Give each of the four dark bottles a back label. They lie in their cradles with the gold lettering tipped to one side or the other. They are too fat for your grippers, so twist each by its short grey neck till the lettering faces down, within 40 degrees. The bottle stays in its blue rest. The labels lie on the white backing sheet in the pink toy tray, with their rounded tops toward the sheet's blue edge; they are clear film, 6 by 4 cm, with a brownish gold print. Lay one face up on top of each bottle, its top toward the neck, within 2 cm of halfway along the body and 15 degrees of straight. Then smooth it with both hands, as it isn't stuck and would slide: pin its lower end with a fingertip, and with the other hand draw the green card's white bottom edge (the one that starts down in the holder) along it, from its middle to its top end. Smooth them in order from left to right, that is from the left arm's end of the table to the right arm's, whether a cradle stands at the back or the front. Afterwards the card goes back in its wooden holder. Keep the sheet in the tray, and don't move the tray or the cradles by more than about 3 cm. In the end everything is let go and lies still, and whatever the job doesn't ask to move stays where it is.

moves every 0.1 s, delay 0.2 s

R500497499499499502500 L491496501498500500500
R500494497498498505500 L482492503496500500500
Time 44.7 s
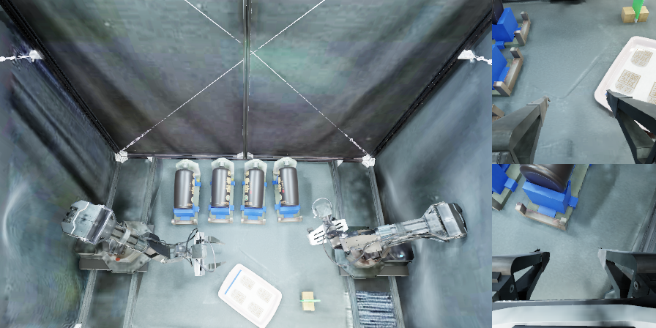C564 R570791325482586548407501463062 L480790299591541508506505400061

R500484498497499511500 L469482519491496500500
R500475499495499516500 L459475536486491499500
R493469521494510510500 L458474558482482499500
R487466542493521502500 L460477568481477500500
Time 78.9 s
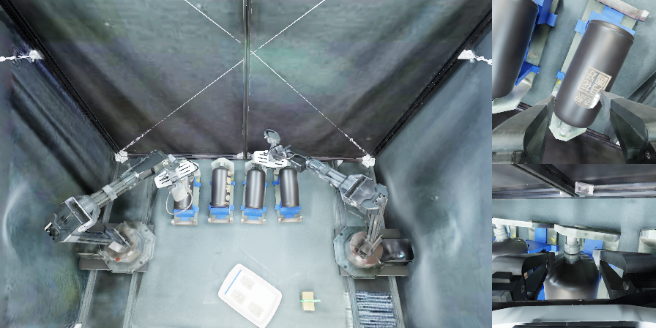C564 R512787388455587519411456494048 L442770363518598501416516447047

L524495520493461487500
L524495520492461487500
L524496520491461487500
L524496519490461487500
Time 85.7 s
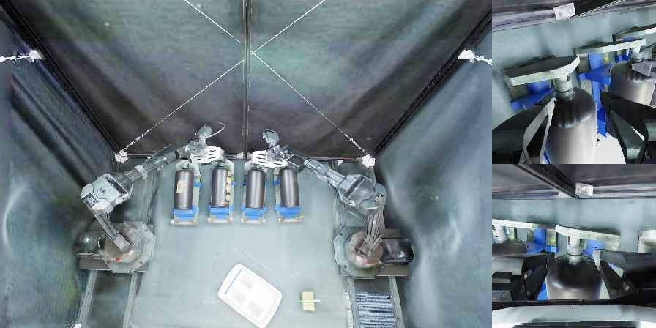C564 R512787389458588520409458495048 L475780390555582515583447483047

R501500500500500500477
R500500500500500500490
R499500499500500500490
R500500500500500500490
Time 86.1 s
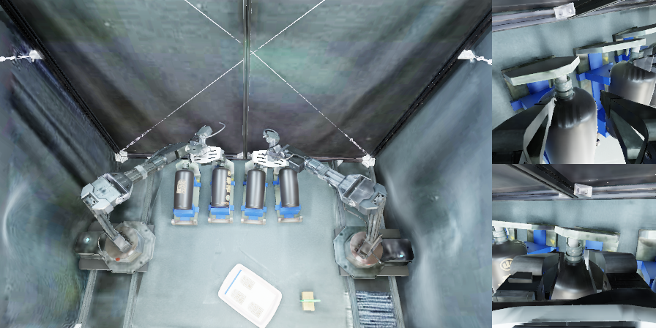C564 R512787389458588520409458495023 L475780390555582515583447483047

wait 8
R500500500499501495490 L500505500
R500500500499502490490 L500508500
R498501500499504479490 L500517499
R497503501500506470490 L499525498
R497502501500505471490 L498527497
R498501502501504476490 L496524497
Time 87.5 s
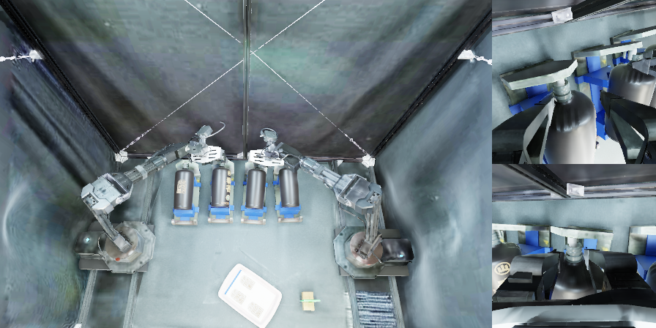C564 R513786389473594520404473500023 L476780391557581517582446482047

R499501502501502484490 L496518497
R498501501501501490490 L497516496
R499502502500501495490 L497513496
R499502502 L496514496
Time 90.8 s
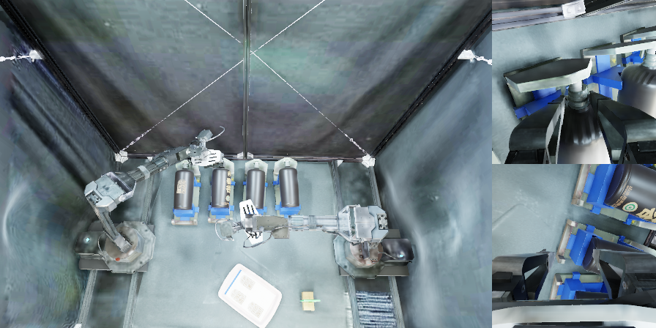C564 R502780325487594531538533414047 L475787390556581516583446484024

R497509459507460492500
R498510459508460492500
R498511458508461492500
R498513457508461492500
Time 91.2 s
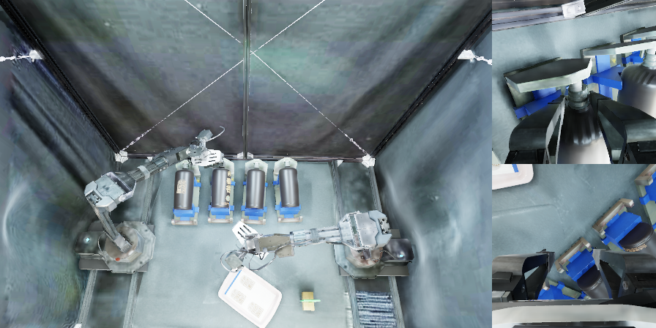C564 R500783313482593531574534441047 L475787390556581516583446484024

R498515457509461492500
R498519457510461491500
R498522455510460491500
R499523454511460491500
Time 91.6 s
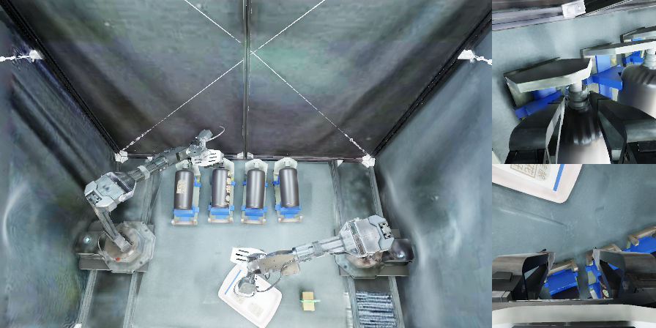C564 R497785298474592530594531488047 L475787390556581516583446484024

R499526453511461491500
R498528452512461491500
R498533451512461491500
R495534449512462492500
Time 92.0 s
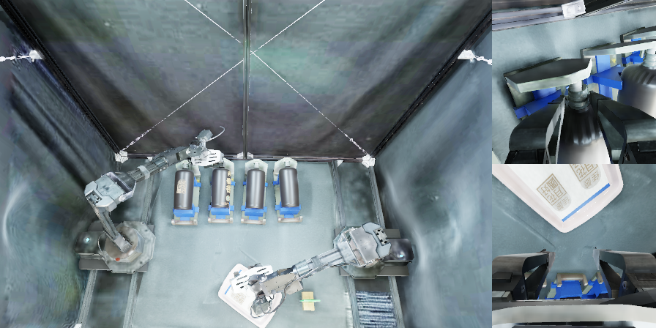C564 R495792280468591527588517545047 L475787390556581516583446484024

R496535460510469492500
R498536472508476492500
R499526487505487495500
R500517496503494497500
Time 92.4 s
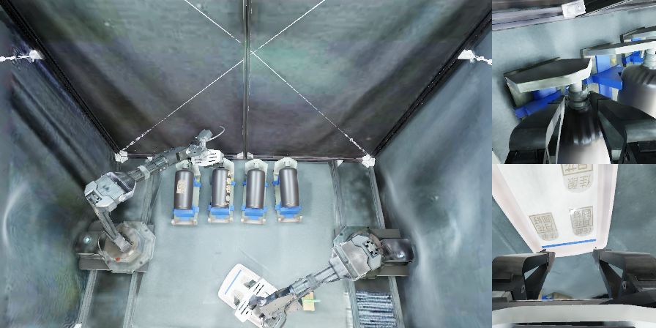C564 R493802265466591525565504576047 L475787390556581516583446484024

R500508499502497498500
R501505499
R501503499
R502503500
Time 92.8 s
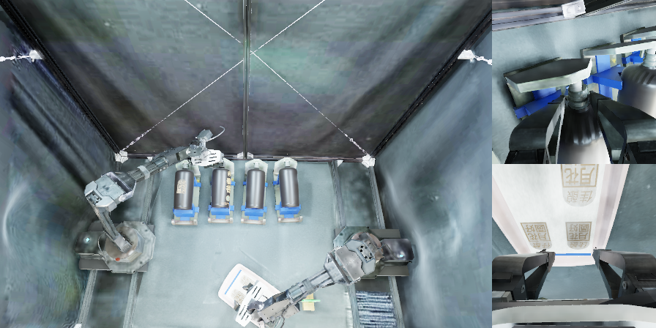C564 R493807264467591525559499581047 L475787390556581516583446484024

R502504500
R502503500
R502502500
R502501500
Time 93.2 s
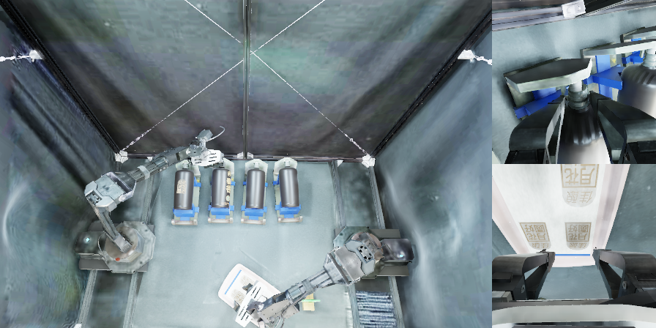C564 R493807264467591525558499581047 L475787390556581516583446484024

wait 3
R501504500 L500500499500499504490
R500507500 L500500499500498507490
R501514501 L500500499501497515490
R501519501 L500500499501496521490
R501519502 L500500499502494530490
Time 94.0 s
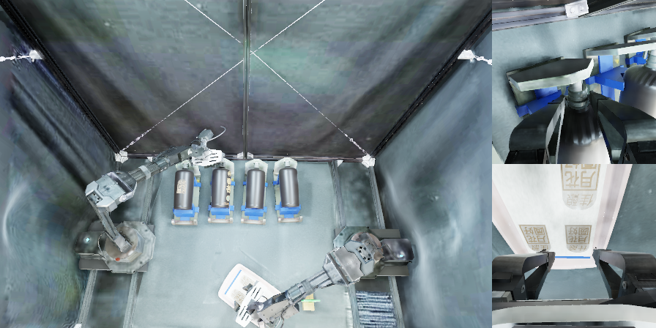C564 R493809263468591525558498581047 L475787390551584517586451485024

R501516501 L500500500502493537490
R502511501 L501498499503492541490
R502509502 L501496499503492542490
R502505502 L501494499503492538490
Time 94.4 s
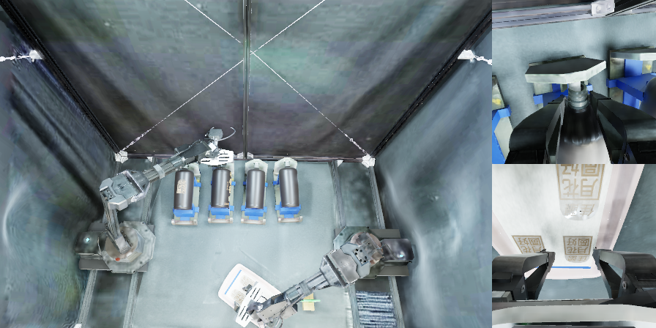C564 R493814263467591525558498582047 L475787390516597520599485492024

R502504501 L502494498503491535490
R502504501 L502493498503492525490
R502504501 L503493498503494515490
R502504502 L503493498502496506490
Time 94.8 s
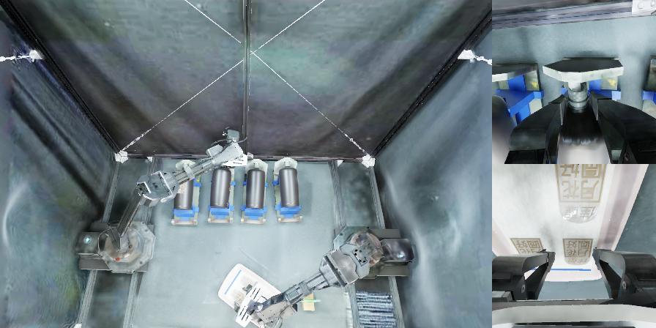C564 R493815263467591525558498582047 L475787391469592522595532499024

R502503502 L504494498502498501490
R502503502 L504494499502498499524
R502502502 L504494498502498498524
R501503502 L503493499502498497518
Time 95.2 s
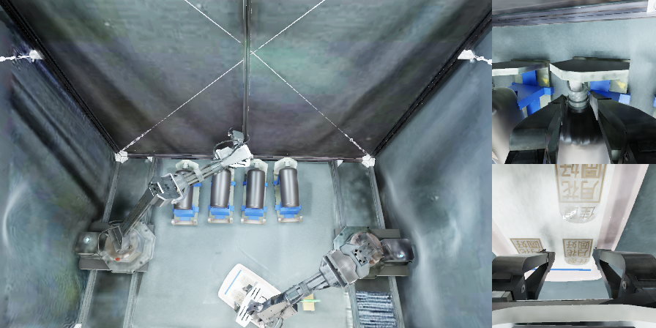C564 R493815263467591525558498582047 L475787390458588522590543502027

R501502501 L501491503502497497500
R502503501 L500492503502497497500
R502503501 L499492503502498498500
R501503502 L499494503
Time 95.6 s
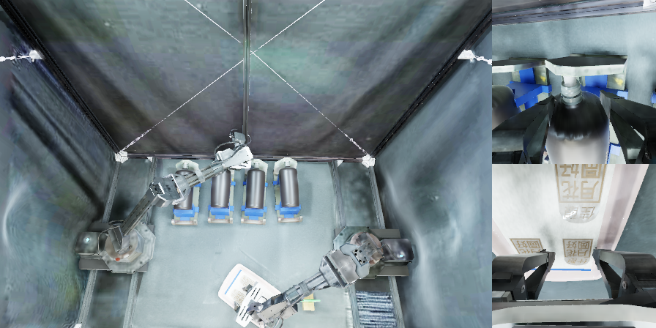C564 R493815263467591525558498582047 L476787389458588522590543501047

R501503502 L499493502
R501503502 L500493502
R501503502 L500494501501500496500
R501503502 L500495500500501492500
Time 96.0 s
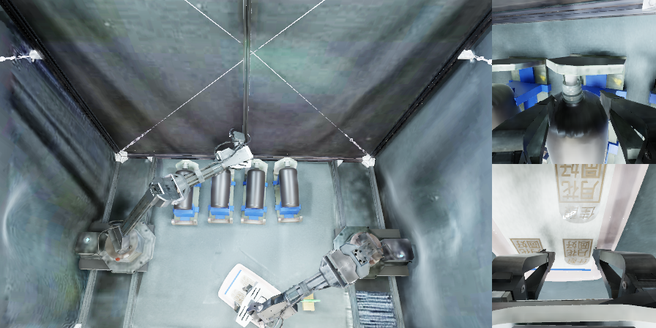C564 R493815263467591525558498582047 L476786389459588522591541503047

R501503502 L498500501499504481500
R501503502 L495504502498507471500
R502503502 L493506503498508464500
R501503502 L491508503498508461500
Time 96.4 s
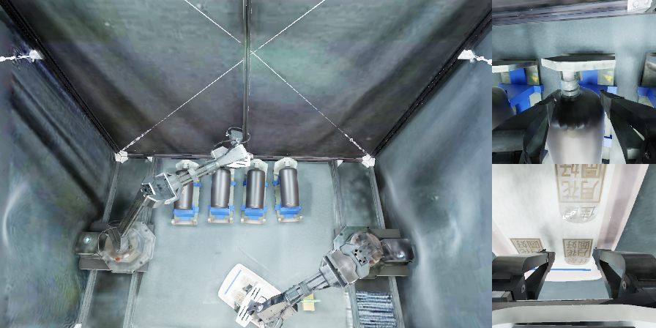C564 R493815263467591525558498582047 L477784389475594523596526499047

R501503502 L494510502498508460500
R501503502 L496511500498509459500
R502503501 L497511500498506467500
R502503501 L497510501497503476500
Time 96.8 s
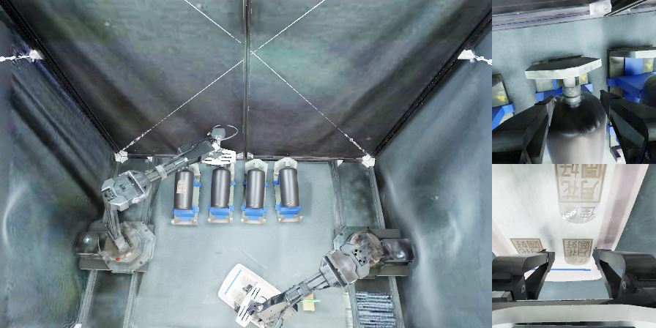C564 R493815263467591525558498582047 L476785390531593520595472485047

R501503502 L499510499497501486500
R501503502 L500510497497501491500
R501503502 L500509497498501496500
R501503502 L498509499
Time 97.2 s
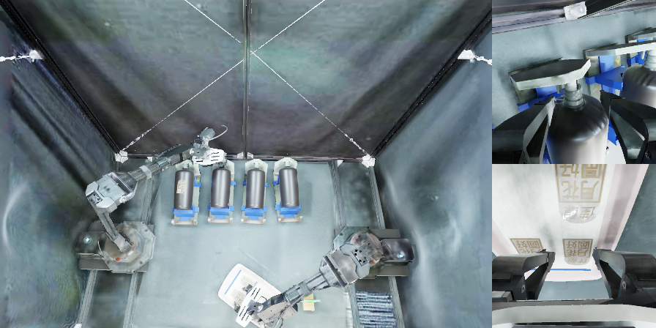C564 R493815263467591525558498582047 L476785390552584517585451483047

R501503502 L497509499
R501503502 L496510499
R501503502 L497509500
R501503502 L498508500
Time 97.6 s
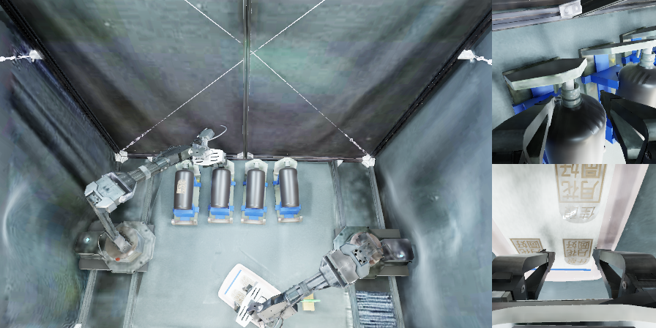C564 R493815263467591525558498582047 L476785390553583516584449483047

R501503502 L499506499
R502503502 L499506500
R502503501 L499505499
R501503502 L499504499
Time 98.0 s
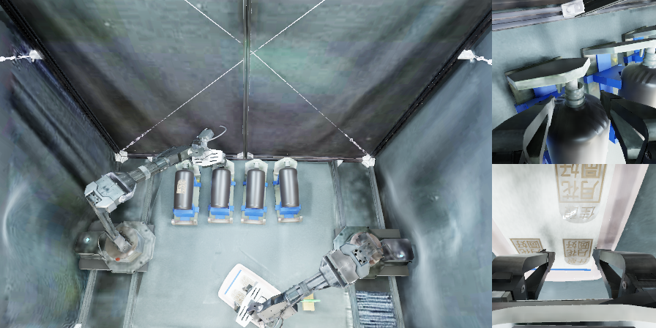C564 R493815263467591525558498582047 L475786390553583516584449483047

R501503502 L500503500500500500464
R502503501 L500502500500500500464
R502503501 L500500500500500500477
R501503502 L500501499500500501488
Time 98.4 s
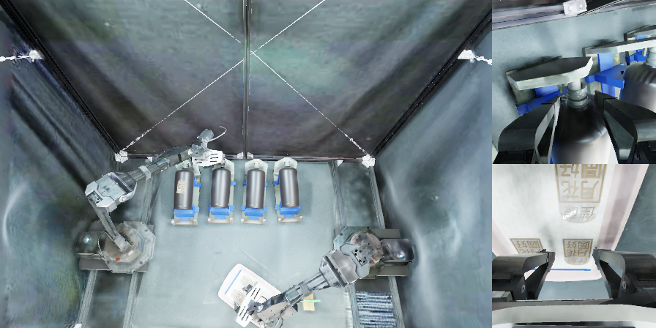C564 R493815263467591525558498582047 L475787390553583516585449484030

R501503502 L500501498500500501488
R502503501 L500501499500500500488
R501503502
R501503502
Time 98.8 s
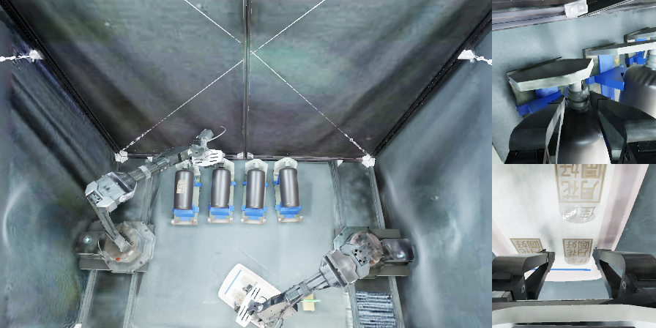C564 R493815263467591525558498582047 L475787390553583516585449484024

R501503502
R501503502
R501503502
R501503502
R501503502
R501503502
R501503502
R501503502
R501503502
R502503502
R501503502500501499484 L501500499500500504490
R501503502500501499484 L501500499500499507490
R502503503500501499490 L500501499501498517490
R503503503 L501500500501496524490
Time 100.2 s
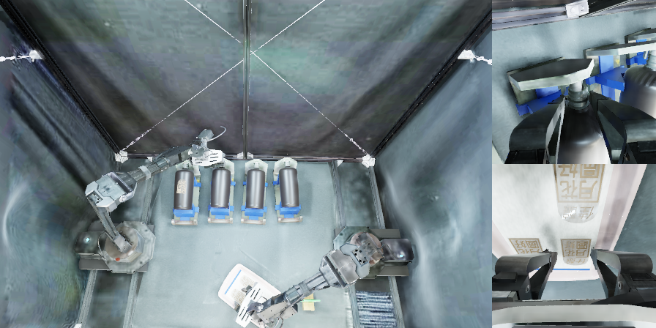C564 R492815263466591525557499582035 L475787390550585517586452486024

R502503503 L502500499502495533490
R501502501 L503499499503494539490
R501498501500501500506 L503497499503494541490
R502495502 L504495499503493541490
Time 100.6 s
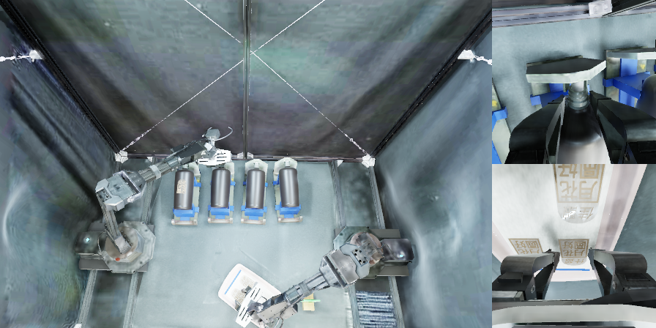C564 R492815263466591525557499582035 L475787390522595520597479492024

R504477505499501501500 L503494498502493536490
R505458509499501503500 L504492498502494531490
R512443526499503505500 L504492497502496520490
R518436544500506507500 L504492497502497512490
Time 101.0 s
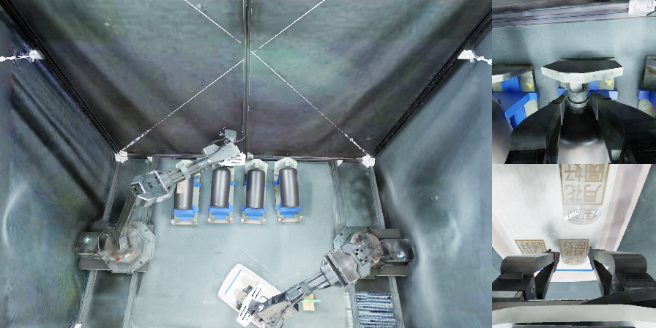C564 R494813264468591525559498581035 L475787391474594522596526500024

R525442559502509507500 L504493497502498505490
R529449566503510507500 L504494498
R532456568503511507500 L504493498501499499525
R534460569503512507500 L504494498501499499525
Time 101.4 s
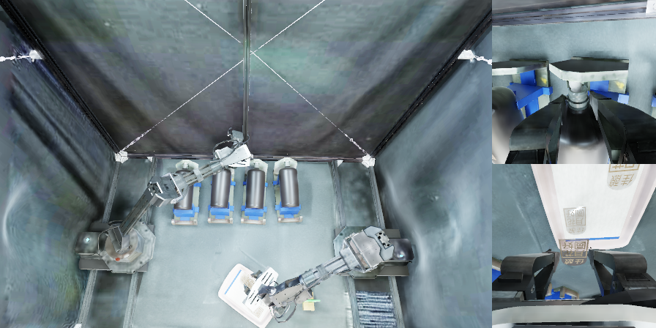C564 R504795281466589530566500575035 L475787390459588522591542503024

R534462570504514507500 L505492498502499499518
R534465571504515507500 L506490498
R535468571504517507500 L507480496501501492500
R536471571504518508500 L509470495501503486500
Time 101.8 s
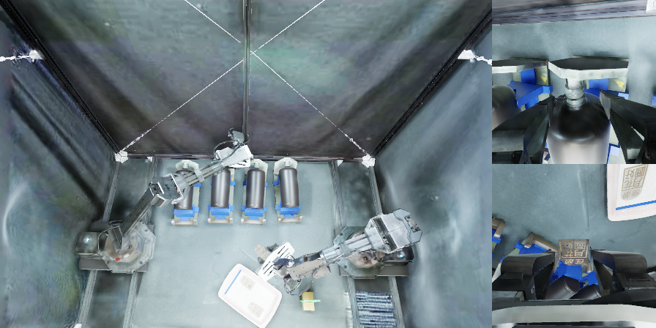C564 R517783305466586539577502564035 L476787390458588522591542503047

R536473572505520508500 L513459477500511486500
R537475572505521507500 L515453461500518488500
R537477574506523506500 L520466438497527492500
R537481575506525505500 L522480424495533494500
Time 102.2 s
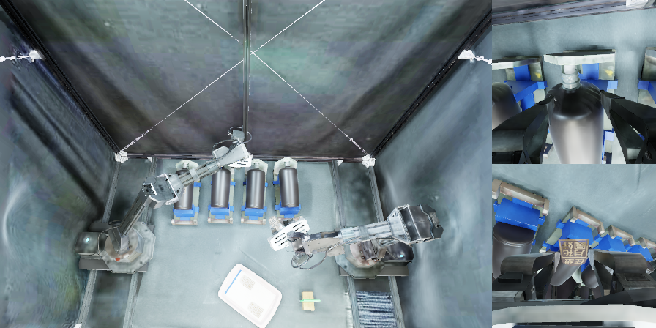C564 R530774329470581551590506543035 L479778384472593524595531492047

R535489573506525501500 L522492418493537495500
R535498572505525498500 L520497418493537495500
R524509553503518495500 L518502420493537495500
R512515536501512493500 L518504420493538494500
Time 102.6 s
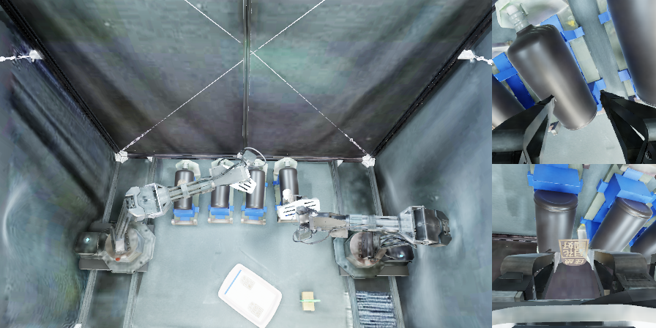C564 R543771351484578561598506518035 L486776360485596525585525454047

R500509518501505495500 L517506420493539493500
R496502510501502498500 L518507420492538492500
R496497507 L518509421493537492500
R495495505 L518510421493537492500
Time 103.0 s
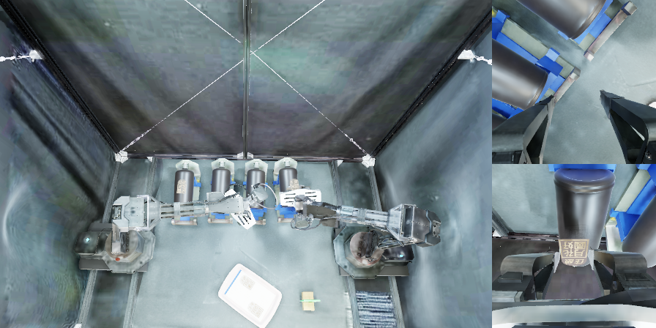C564 R549777362499578562600498504035 L493780328503598518549514414047

R495494505 L518511420493536491500
R495494505 L517511420493535490500
R495494504 L517513420494533490500
R496496503 L518515420494532490500
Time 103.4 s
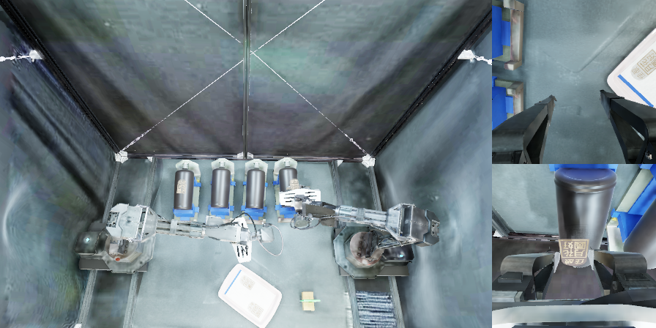C564 R549777362500578562600497504035 L498785304515599507511505401047

R498497502 L517522420495530492500
R499498501 L517525421495528492500
L519527423495525492500
L520528425495523492500
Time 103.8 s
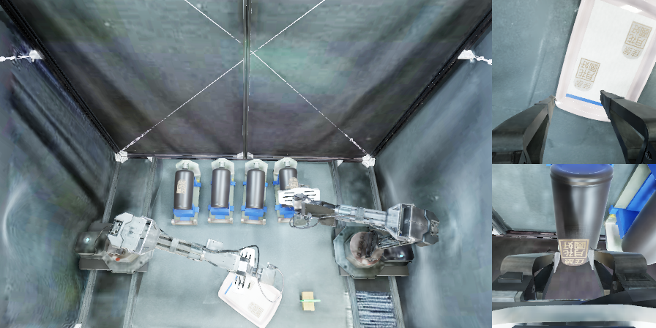C564 R548776363499578563600498504035 L503792276524597493470501405047

L517530442497517494500
L513530457497512496500
L510520477498506498500
L508510489498502499500
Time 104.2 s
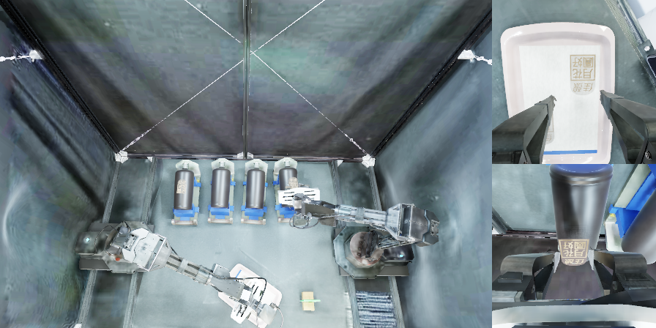C564 R548776363499577563600498504035 L507805253527595483445500416047

L507500496
L506495496
L506494498
L506493497
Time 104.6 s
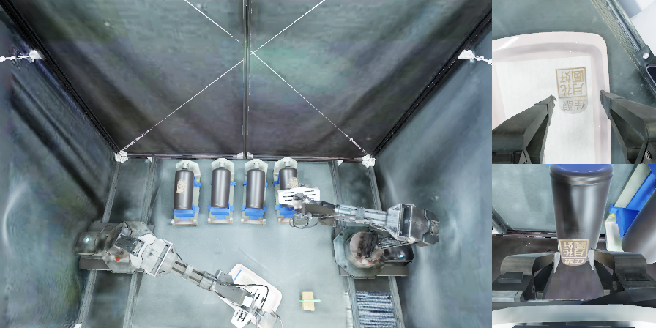C564 R548776363499577563600498504035 L508810250525595482442500419047

L506494498
L505494497
L504495498
L503497500
L502496500
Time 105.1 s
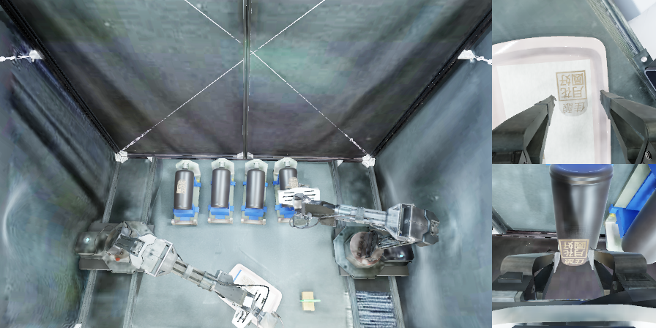C564 R548776363499577563600498504035 L509810249526595481442499419047

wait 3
R497500500 L501500501
R494500500 L501501501
R494501500 L502506503
R496501500 L502511504
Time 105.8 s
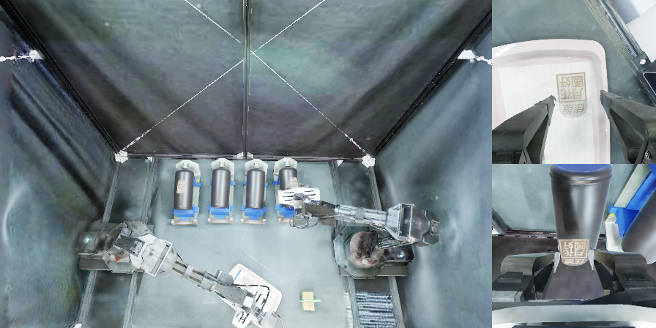C564 R548775363499577563600499504035 L509809249526594480442499419047

R498504500 L502517504
R498505501 L500522504
R498511502 L498521503
R499516503 L497517504
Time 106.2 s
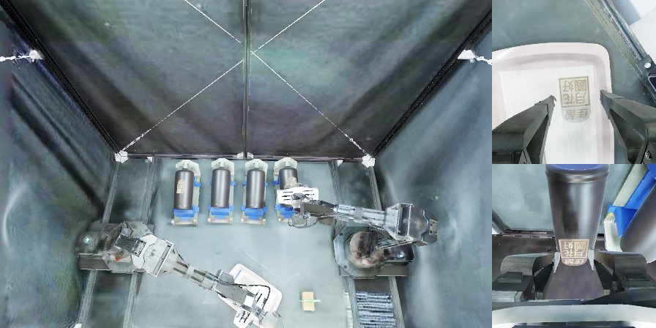C564 R547776364499577563600499503035 L510811249528594480442500419047

R500517503 L495513504
R502517503 L495512505
R503514502 L494511505
R504512502 L495510505
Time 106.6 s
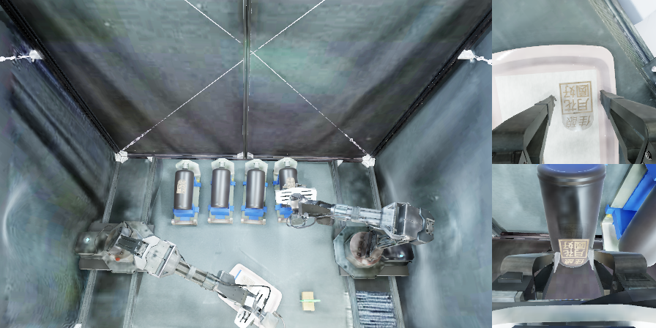C564 R545779365498577564600500504035 L511814248529594479442500419047

R503509500 L495509505
R503507500 L495508504
R504506500 L496507503
R504506500 L496507503
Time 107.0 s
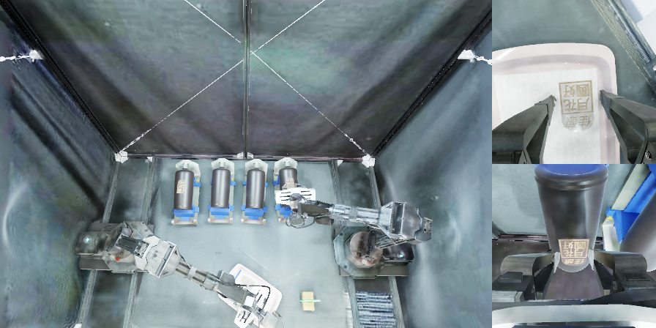C564 R545781365498577564600500504035 L511815249528594479442500419047

R504506500 L496506503
R503505499 L496506503
R503504499 L497505503
R502503500 L497506503
L496506503
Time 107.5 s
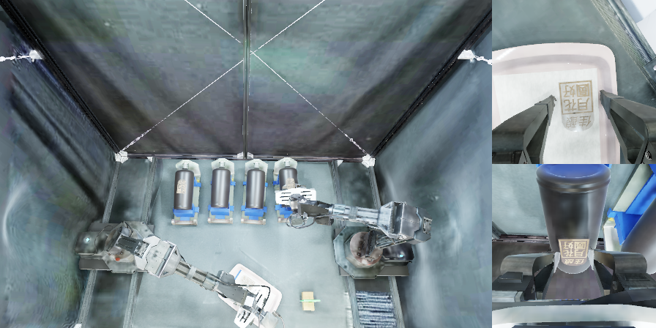C564 R546781365498577563600499504035 L511815249528594479442500419047

L497505503
L497506503
L497505503501500501483
L497506503501500501483
L496506503501500502488
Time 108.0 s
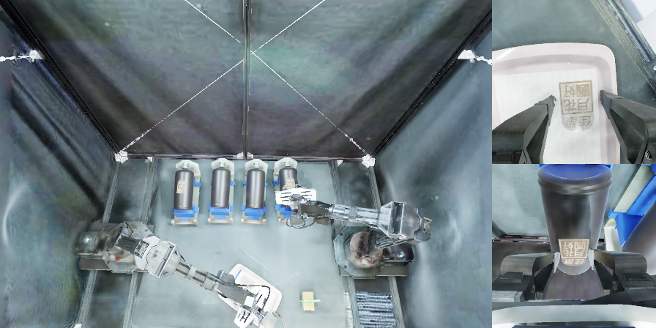C564 R546782365499577563600499504035 L511815249529594479442500419043

L498506505
L498506505
L498506506
L498506505501500502506
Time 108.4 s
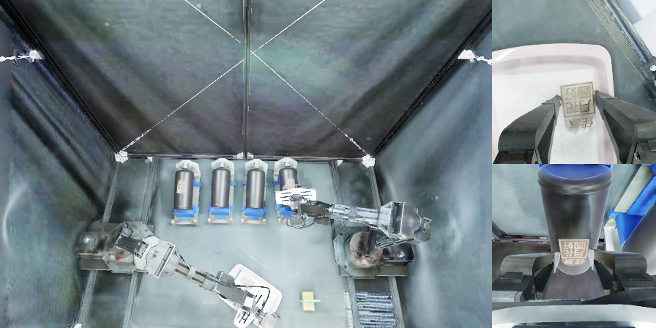C564 R546782365499577563600499504035 L510815248528594479441500419035

L498506505
L498506506
L498506506
R500501499500501500514 L498503506
R501501500500501500514 L498499505
R499499500500500500509 L497480510502502500500
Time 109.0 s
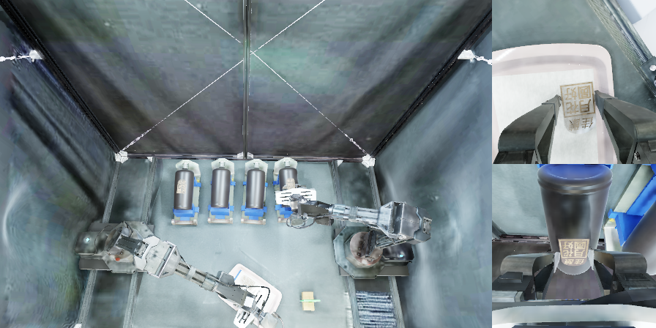C564 R546782365499577563600499504037 L510815248528594479441499419035

R499498500 L496462514502505498500
R499496499 L491447532505510496500
R498493498 L487437545506514495500
R498478493501499503500 L481442559508517496500
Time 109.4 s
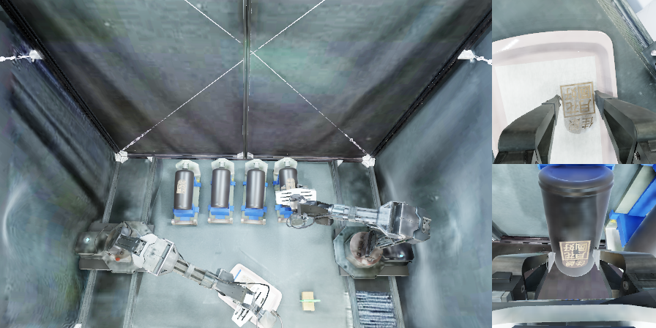C564 R546783365499578563600498503048 L508811252525595481437501422035

R496464489501497505500 L479449567509517498500
R485461469500489509500 L476457570510519500500
R475466451499482510500 L474461570510520501500
R466483434496476507500 L473465570509521502500
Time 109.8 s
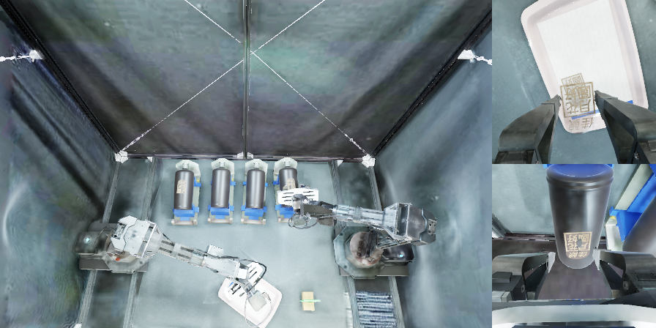C564 R547777363497577563600500504048 L502794274524596486422510439035

R464500427494473502500 L473467570509521502500
R463511424493472498500 L472469570508520503500
R463516424493473496500 L473470571507520503500
R463520425493475495500 L472473571505518504500
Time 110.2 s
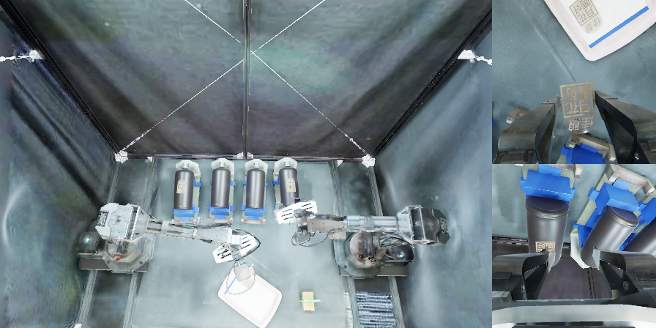C564 R534773339474580554594507535048 L493782303516598492406513468035

R461521425493476495500 L473474572504517503500
R460521426493478495500 L474475573503515503500
R460523426493479495500 L476475574503513502500
R461525426494481495500 L477482573501510503500
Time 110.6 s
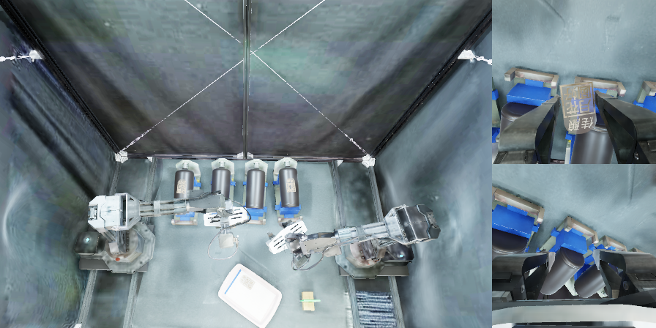C564 R522782314468587539580503559048 L483775330508600495401508491035

R462527426494482495500 L478488573500507503500
R463532429495484495500 L484503558498505505500
R465537432495486494500 L490515542497504506500
R474537448497490494500 L498515521497503505500
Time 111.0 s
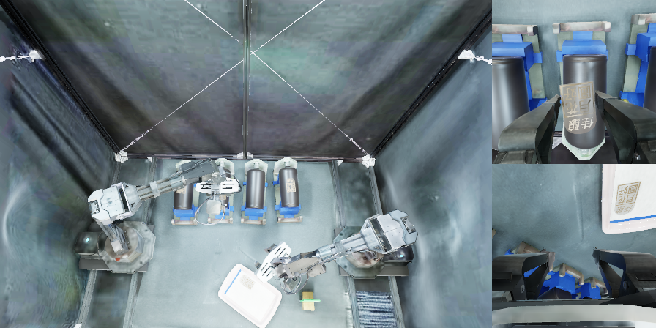C564 R511792294469591528568501573048 L475772353504600495400504502035

R482535463498493495500 L502510508498503503500
R489522479499496497500 L504503501
R492510487499497499500 L504499499
R494500491 L504497500
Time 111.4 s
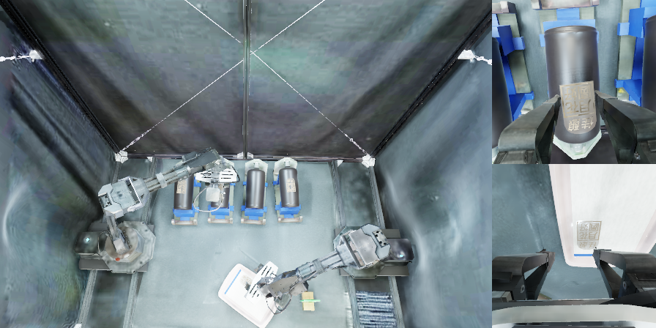C564 R504807279475594522560497580048 L473777361498600492400498505035

R495496492 L504497499
R495493492498498502500 L503498499
R495492492498499502500 L503498499
R497493494 L503498498
